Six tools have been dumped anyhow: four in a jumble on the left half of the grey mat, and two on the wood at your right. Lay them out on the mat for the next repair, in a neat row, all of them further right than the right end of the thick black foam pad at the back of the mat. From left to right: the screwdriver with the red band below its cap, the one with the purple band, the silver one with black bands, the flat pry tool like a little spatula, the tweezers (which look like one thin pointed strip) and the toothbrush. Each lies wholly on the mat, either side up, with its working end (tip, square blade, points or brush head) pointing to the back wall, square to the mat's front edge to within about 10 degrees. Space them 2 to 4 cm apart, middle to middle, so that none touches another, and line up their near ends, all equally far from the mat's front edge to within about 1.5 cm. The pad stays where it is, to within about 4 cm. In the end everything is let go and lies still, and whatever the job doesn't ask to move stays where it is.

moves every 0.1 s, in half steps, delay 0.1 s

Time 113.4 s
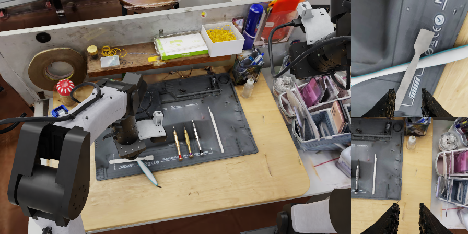C557 R560630364491588547598499521021 L465696345501600496533495406027

L480484498507536493500
L478482498507532493500
L480482496508530495500
L480482496510528495500
L480482496510528495500
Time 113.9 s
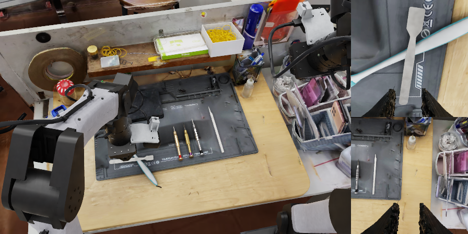C557 R560630364491588547598499521021 L462696345502600496516496401027

L484484497508520495500
L490484501508514495500
L494484503508510495500
L496484500506506495500
L496484500506504495500
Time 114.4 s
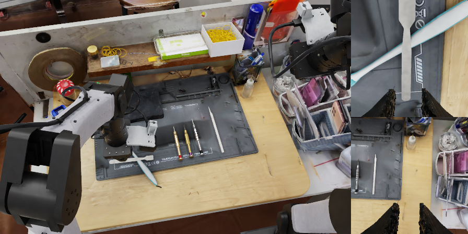C557 R560630364491588547598499521021 L460696345502600497508496400027

L496484500506504495500
L496486498506502495500
L498492498
hold
hold
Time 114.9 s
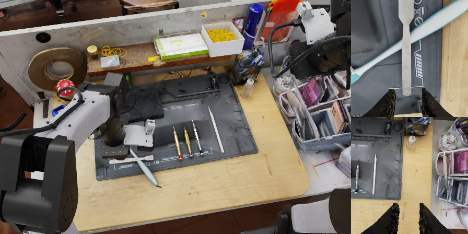C557 R560630364491588547598499521021 L460694344504600499507499400027

hold
hold
L498516500498500502507
L498530500498500502507
L498528498
L498532500
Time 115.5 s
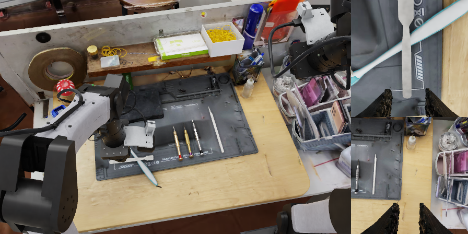C557 R560630364491588547598499521021 L460695344505600500507499400033

L498534502
L498536502
L498536502
L498536502
L496532500
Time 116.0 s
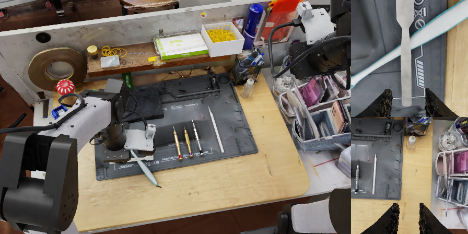C557 R560630364491588547598499521021 L460698344505600501507500400033

L496532498
L496532498
L496532500
L496532500
L498526500
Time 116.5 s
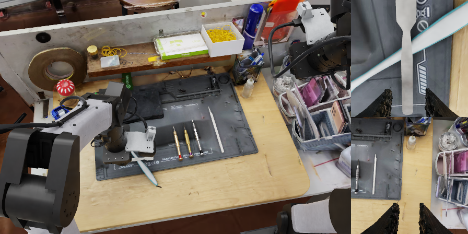C557 R560630364491588547598499521021 L460701345505600501507501400033

L496522498
L496520496
L496520496494500503500
L495520494494500503500
L495518494494500503500
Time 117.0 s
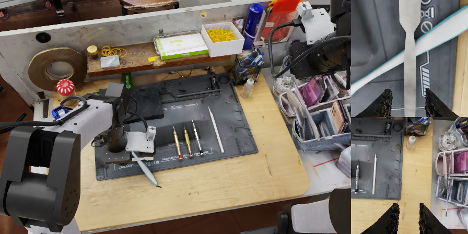C557 R560630364491588547598499521021 L460702345505600501507501400033

L497516494494500503500
L498508496
hold
hold
hold
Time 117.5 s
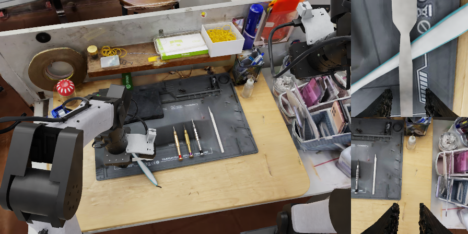C557 R560630364491588547598499521021 L460704344505600499507499400033

L498500500500500502495
L498500500500500502495
L498500500500500502490
L498500500500500502490
L500500500500500502490
L500500500500500500490
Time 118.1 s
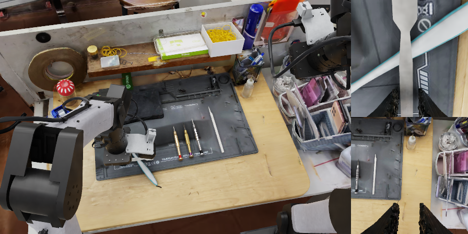C557 R560630364491588547598499521021 L459704344504600499507499400018

L502500500500500500491
L502500500500500500493
L502500500500500500494
L502500500500500500495
L502500500500500500495
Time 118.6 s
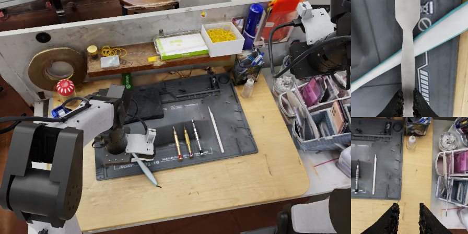C557 R560630364491588547598499521021 L459704344504600499507499400011

L500488500500500500505
L500476500
L500454500
L500432500
L500424502
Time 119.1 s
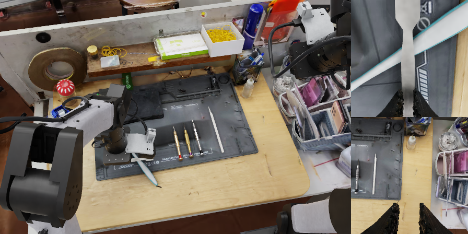C557 R560630364491588547598499521021 L459702345503600498507498400011

L500424498
L499442492
L499456490
L499466490
L499468494
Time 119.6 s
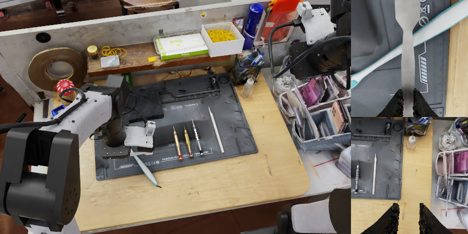C557 R560630364491588547598499521021 L459697345503600498507497400011

L500468498
L500468500
L502472500
L502482500
L500494498
